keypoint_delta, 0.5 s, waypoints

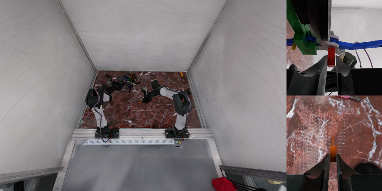R 13 878 458, -85 48 -20, -9 24 97, 10. L -177 814 616, 70 -3 71, -6 -100 2, 11. Camera 964, 1 86 51, 100 -1 0

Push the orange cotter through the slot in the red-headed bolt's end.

R495498555477450512483458488 L499501501502510498501487499
